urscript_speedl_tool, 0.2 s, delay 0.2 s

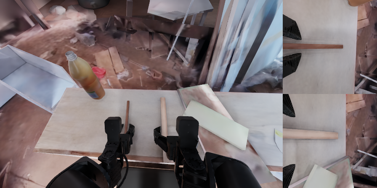R 105 489 145, 4 71 71, 100 1 -6, 95. L -107 544 167, 0 71 71, 100 0 0, 31. Camera 560, -5 83 55, 100 6 0

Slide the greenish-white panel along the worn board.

speedl(in_tool([0.000, 0.000, 0.000, 0.00, 0.00, 0.00]), a=5) # right
rq_move(0) # right
speedl(in_tool([0.033, -0.006, -0.035, 0.00, 0.00, 0.00]), a=5) # left
rq_move(165) # left
